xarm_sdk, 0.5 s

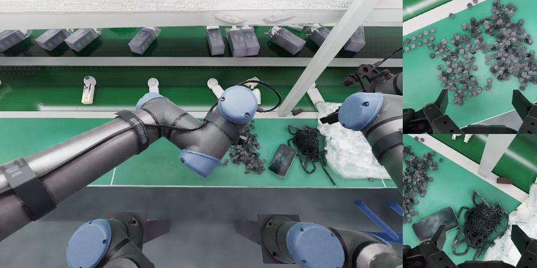R 401 -458 244, 25 11 -96, 52 -85 3, 88. L 330 -83 188, 20 -3 -98, -37 -93 -4, 88. Camera 73 -8 761, 44 2 -90, 1 -100 -1
right.set_servo_cartesian([400.8, -457.8, 243.9, 178.0, -15.8, 31.9])
right.set_gripper_position(850)
left.set_servo_cartesian([329.9, -82.8, 188.3, -177.4, -11.2, -22.1])
left.set_gripper_position(850)

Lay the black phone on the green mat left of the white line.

right.set_servo_cartesian([385.4, -562.4, 329.3, 179.6, -20.0, 1.4])
left.set_servo_cartesian([316.1, -234.8, 110.1, -178.7, -5.1, -28.7])
